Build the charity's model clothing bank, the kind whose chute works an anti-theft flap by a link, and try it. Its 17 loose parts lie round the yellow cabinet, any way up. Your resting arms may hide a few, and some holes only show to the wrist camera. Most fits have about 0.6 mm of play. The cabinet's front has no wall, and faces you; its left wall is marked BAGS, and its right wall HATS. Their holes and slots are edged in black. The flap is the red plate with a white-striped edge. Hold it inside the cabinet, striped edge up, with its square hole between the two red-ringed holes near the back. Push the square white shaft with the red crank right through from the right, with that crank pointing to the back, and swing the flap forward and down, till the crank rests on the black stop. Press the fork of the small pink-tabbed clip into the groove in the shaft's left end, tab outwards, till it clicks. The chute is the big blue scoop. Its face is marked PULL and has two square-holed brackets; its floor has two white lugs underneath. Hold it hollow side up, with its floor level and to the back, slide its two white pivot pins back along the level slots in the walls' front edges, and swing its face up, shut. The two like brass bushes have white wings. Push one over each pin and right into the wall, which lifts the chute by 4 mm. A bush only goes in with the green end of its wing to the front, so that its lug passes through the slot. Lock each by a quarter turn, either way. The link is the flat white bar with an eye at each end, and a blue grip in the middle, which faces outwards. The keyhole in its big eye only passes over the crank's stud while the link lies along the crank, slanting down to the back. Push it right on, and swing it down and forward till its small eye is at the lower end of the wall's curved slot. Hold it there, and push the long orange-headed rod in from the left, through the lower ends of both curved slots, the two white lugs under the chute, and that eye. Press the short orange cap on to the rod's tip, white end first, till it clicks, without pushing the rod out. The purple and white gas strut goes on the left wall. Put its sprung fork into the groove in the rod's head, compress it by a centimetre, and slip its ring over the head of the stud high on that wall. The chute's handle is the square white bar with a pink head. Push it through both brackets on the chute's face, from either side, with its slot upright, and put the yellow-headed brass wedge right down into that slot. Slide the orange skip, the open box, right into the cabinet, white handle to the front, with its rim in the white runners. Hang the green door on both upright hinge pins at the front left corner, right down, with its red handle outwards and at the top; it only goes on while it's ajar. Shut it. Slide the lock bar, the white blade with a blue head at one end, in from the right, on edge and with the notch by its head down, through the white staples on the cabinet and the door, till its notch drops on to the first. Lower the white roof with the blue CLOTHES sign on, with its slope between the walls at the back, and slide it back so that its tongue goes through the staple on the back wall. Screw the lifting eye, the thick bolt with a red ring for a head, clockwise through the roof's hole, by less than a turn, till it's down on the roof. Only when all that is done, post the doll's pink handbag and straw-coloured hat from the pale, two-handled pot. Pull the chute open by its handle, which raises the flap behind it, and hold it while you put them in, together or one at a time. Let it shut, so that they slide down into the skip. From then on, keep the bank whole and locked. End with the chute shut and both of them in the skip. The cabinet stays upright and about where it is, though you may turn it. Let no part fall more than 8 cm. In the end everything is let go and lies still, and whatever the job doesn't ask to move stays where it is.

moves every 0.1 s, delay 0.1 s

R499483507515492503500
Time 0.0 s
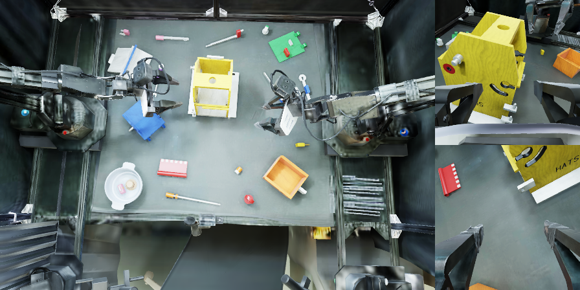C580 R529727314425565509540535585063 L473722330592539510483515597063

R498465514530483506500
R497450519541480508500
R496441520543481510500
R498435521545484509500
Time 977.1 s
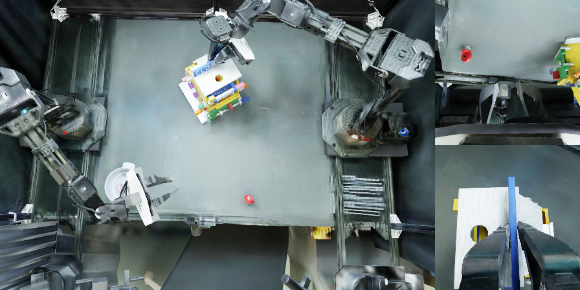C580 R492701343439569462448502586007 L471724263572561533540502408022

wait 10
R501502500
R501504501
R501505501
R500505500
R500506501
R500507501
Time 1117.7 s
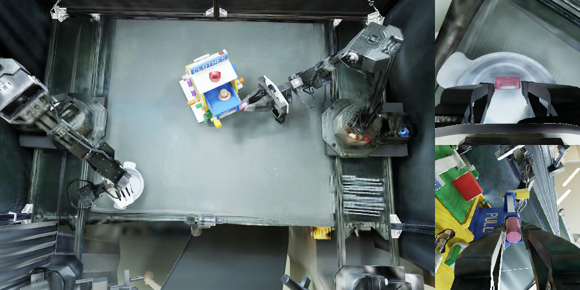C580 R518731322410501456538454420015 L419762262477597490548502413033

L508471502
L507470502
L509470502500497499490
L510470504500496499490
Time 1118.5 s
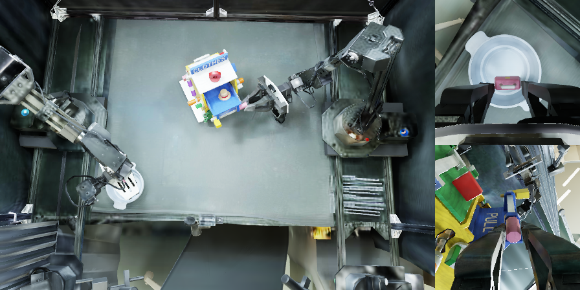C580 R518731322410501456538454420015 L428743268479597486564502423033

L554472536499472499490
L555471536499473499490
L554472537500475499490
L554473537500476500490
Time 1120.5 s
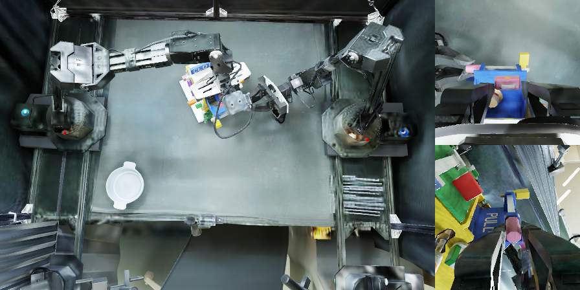C580 R518731322410501456538454420015 L502712320509597477589502545033

L500509506
L500504505
L500498505
L500493504501499497490
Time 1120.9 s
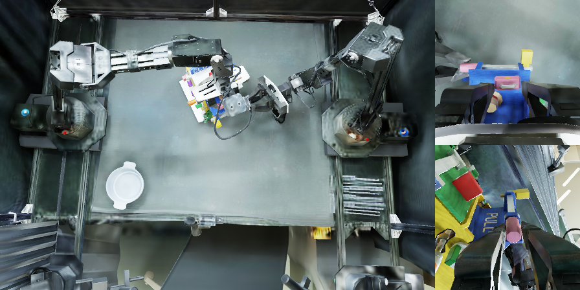C580 R518731322410501456538454420015 L502718321509597477589503545033

L500491504
L500492504
L500492503
L501491504
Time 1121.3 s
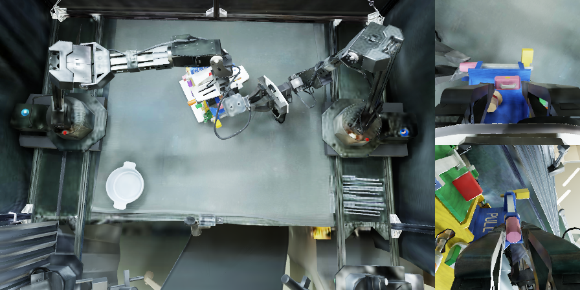C580 R518731322410501456538454420015 L502719321509597477589502545033

L500491503
L500492503
L501490503
L501491503
L501490503
L501492503
L501491503
L501490503
L500490503
L501491504
L501491503
L501491503
L501490503
L501490503
L501491503
L501491503
L501491503
L500491503
L501490503
L500494504
L500497505
L500496506
L500497507
L500498507
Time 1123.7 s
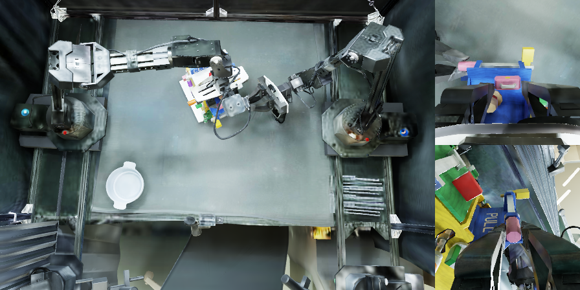C580 R518731322410501456538454420015 L502720322509597477589503545033

L500497506
L500497506
L500499505
L500498505
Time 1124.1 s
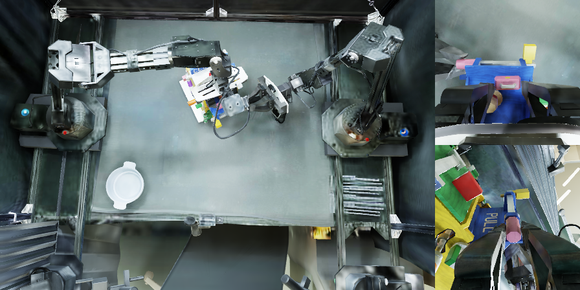C580 R518731322410501456538454420015 L502722322509597477589503545033

L501495504
L501495504
L501495504
L501494503
L501494504
L501494504
L500494502
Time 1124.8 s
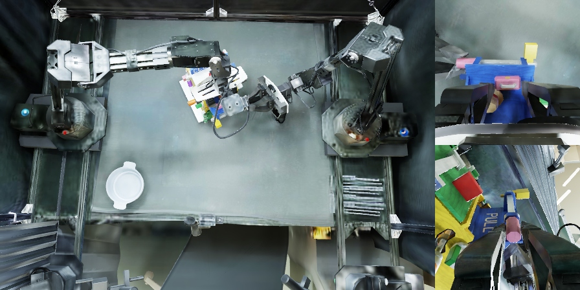C580 R518731322410501456538454420015 L502723323510597478589502546033

L500496501
L500497501
L500497500
L500497501
L500497500
hold
L500498500
hold
L500497501
hold
L500497501
L500497500
L500498501
L500497500
L500498500
hold
L500497500
L500498501
L499499501500500500514
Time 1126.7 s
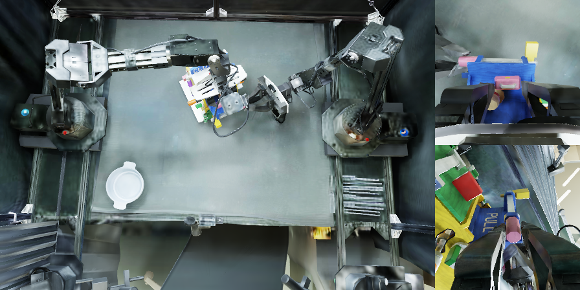C580 R518731322410501456538454420015 L502722323511597478589501546033

L499501500500500501510
L499501500500500501507
hold
hold
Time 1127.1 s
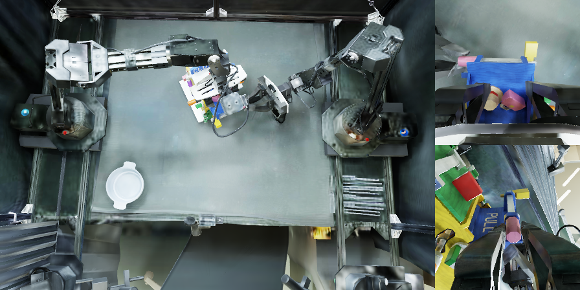C580 R518731322410501456538454420015 L502722323510597478589501546042

hold
hold
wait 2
L502482498
L504462495
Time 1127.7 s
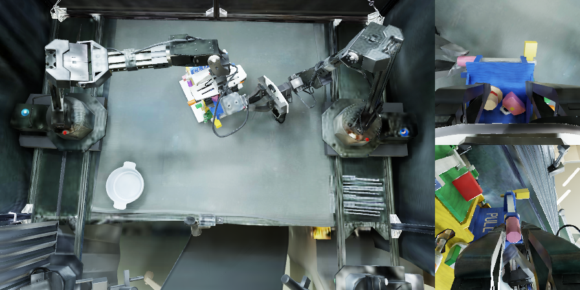C580 R518731322410501456538454420015 L501721323510597478589501546042

L501454493500499499500
L498454490
L484465490
L472476489
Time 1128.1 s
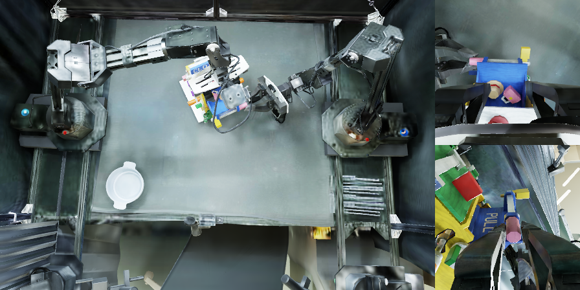C580 R518731322410501456538454420015 L501707323511597478588501547042

L474484492
L471490492
L466493493
L466493492
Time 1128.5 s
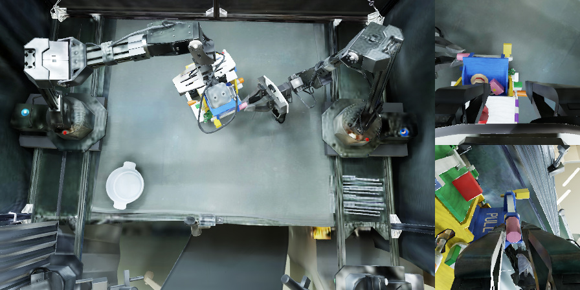C580 R518731322410501456538454420015 L491702321511597478588501547042

L464493493
L465495493
L467496493
L479499495
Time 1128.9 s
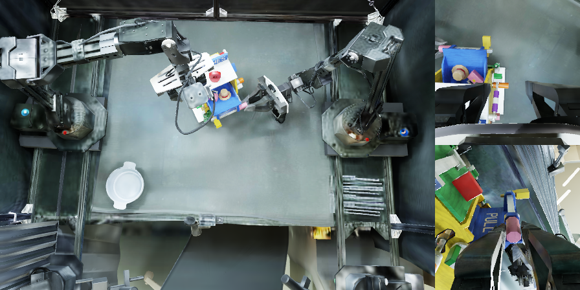C580 R518731322410501456538454420015 L479698320512597478588500548042

L483500495
L484501496
L484500496
L486500496
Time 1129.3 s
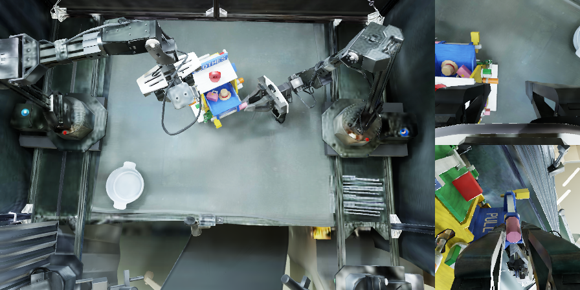C580 R518731322410501456538454420015 L472697319512597478588500548042

L489502497
L490502497
L491503497
L492503497
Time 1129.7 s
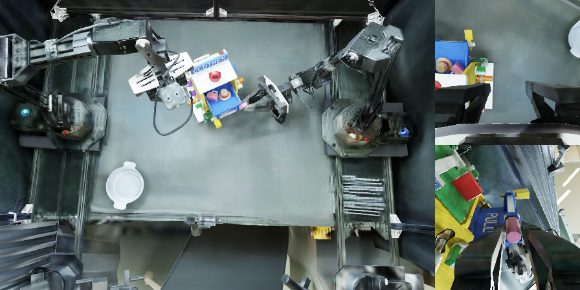C580 R518731322410501456538454420015 L468696318512597478588500547042

L491503497
L494503497
L497504498
L499505497
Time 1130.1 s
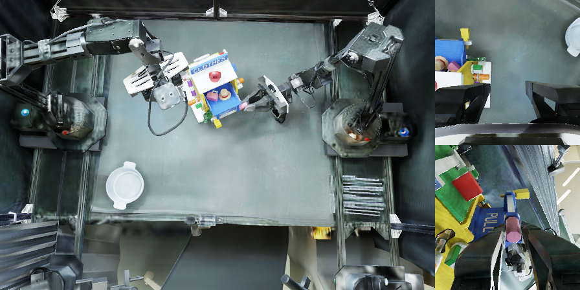C580 R518731322410501456538454420015 L466696318513597478588499547042

L499504498
L499505498
L499505498
L499504498
L500504498
L500504498
L500505498
L500504498
L501504498
L500504498
L500505498
L500504498
L500504498
L500504498
L500505498
L500505498
L500504499
L500505498
L500505498
L501503498
L500504498
L500504498
L500504499
R499495501492500497490 L500504498
R499490502484500493490 L500504498
R498486503480500491490 L501504497
R498485503479500490490 L500504498
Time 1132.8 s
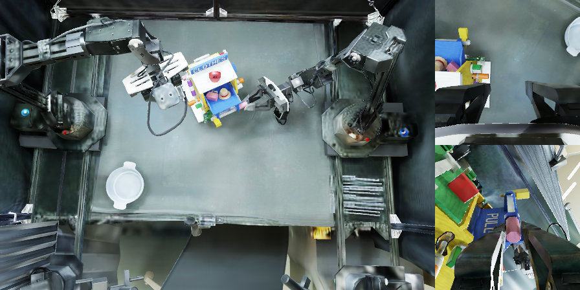C580 R517729322410500456536442427015 L466696318512597478588500547042

R498485504479500490490 L500505498
R498486505479500490490 L500504498
R496486507480500490490 L500504498
R495485508480500490490 L500505498
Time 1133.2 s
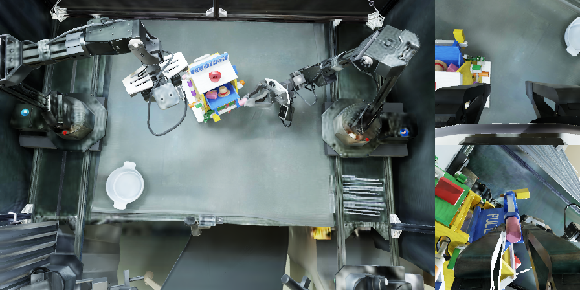C580 R517725323410500456526420446015 L466696318512597478588500547042

R495487509479500490490 L500504498
R495488510479500490490 L500505498
R494489511479500491490 L500505498
R494490512479500490490 L500504498
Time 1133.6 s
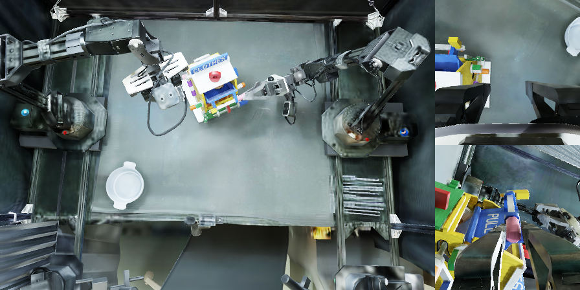C580 R516721326410500456515406470015 L466696318512597478588500547042

R493491512479500490490 L500504499
R493492513479500490490 L500504498
R495494509487500493490 L500504498
R497498506494500497490 L500504498
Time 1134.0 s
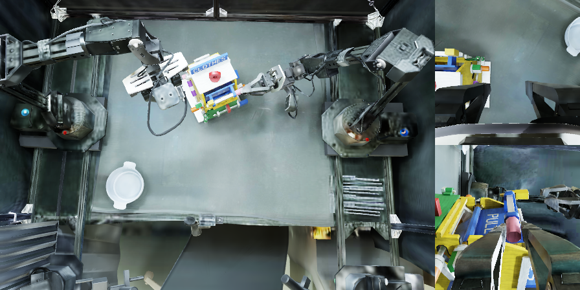C580 R514718329410499455504400495014 L466696318512597478588500547042

R497499504 L500504498
R498499503 L501503498
R498499504 L501502499
R498499503 L501503500
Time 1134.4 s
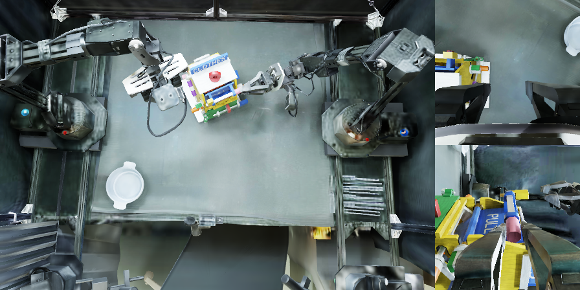C580 R514717329411499455502400497014 L465696318512597478588500547042

R498499504 L501502500
R498499504 L501502500
R498499503
R498500503
R498500504
R498499503
R497499503
R498499503
R498499503
R498500503
R498499503
R498500503
R498499503
R498499503
R498499503
R498500503
R497499504
R498499503
R498500503
R499502502499500499516
R499504503498501498516
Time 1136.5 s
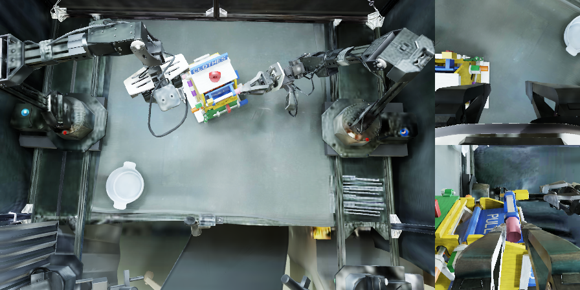C580 R514717329411499455502400497016 L466697318511597478588500547042

R499504502498501498512
R499501503
R499500502
R499501502
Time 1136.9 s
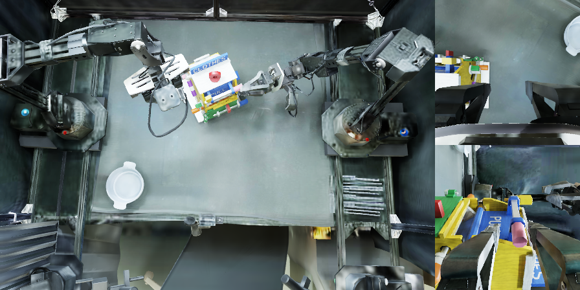C580 R514718329411500455501400497029 L466697318511597478588500547042

R499501503
R499500503
R499500502
R499500502
R499500502
R499500503
R499500502
R499499503
R499500502
R499500502
hold
R499500502
R499500502
R499500503
hold
R499500502
R499500502
R499500502
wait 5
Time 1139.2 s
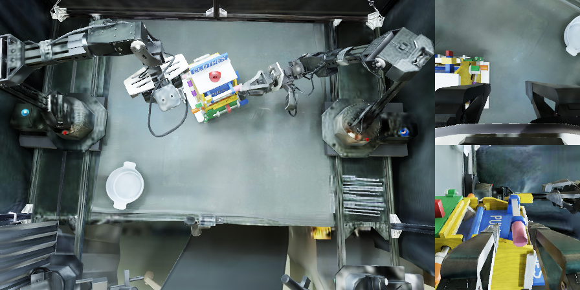C580 R514718329410500456501400499029 L466697318511597478588500547042

R510501506
R520500510
R527499515
R530499515
R520498509
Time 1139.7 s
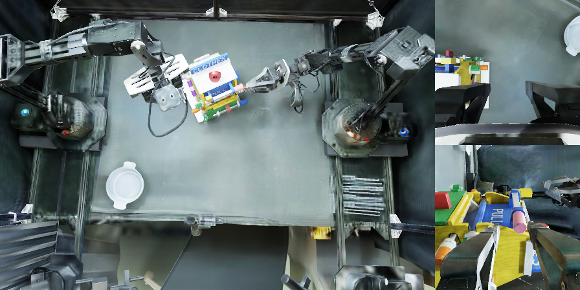C580 R520719333410500456500400499029 L466697318511597478588500547042

R518498504
R518498502
R520497504
R514497503
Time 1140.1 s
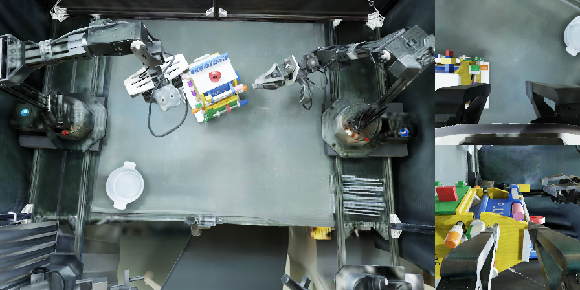C580 R526719335410501456500400499029 L466697318511597478588500547042

R511497501
R511499500
R511499500
R511499500
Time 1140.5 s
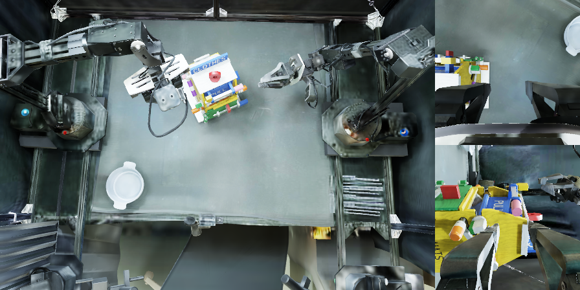C580 R530719336410501455500400499029 L466697318511597478588500547042

R511498500
R511497500
R509498500
R506498499
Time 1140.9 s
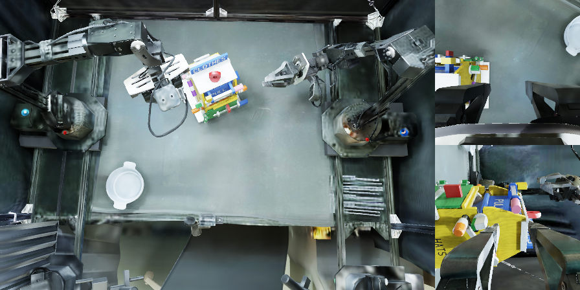C580 R533719337410501456500400500029 L466697318511597478588500547042

R504498499
R503498499
R503498498
R502498498
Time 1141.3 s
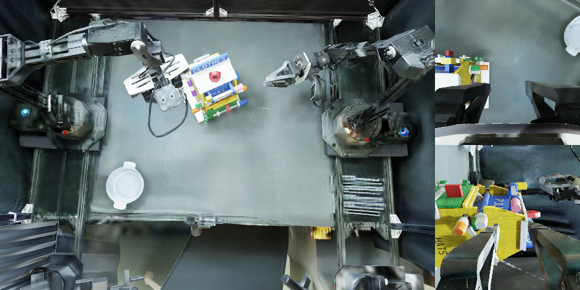C580 R533719337410501455500400500029 L466697318511597478588500547042

R502498499
R502498499
R502499499
R502498499
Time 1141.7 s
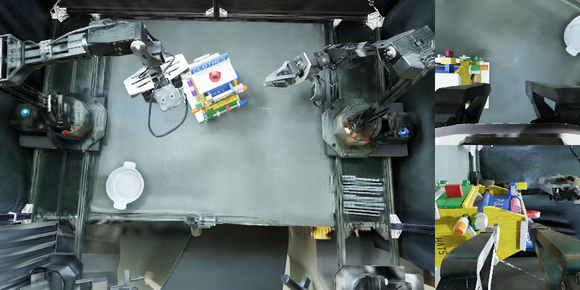C580 R533719337410501455500400499029 L466697318511597478588500547042

R502498499
R502499499
R502498498
R502499499
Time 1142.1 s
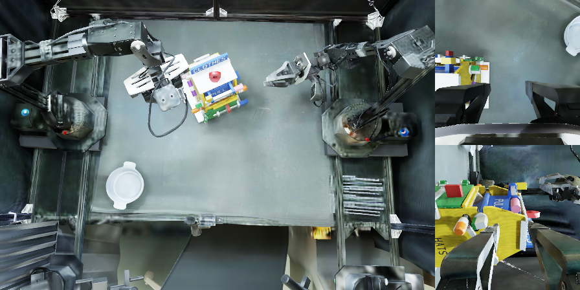C580 R533719337410501455500400499029 L466697318511597478588500547042

R502498499
R502498499
R502498500
R502498499
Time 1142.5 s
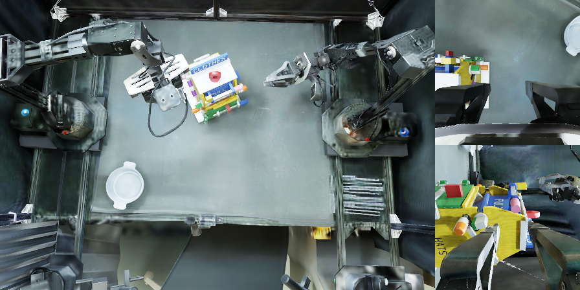C580 R533719337410501455500400499029 L466697318511597478588500547042

R502499499
R502498499
R502499499
R502498499
R502499499
R502499499
R502498499
R502498499
R502498499
R502498499
R502499499
R502498499
R502498499
R502498499
R502499499
R502499499
R502499499
R502499499
done
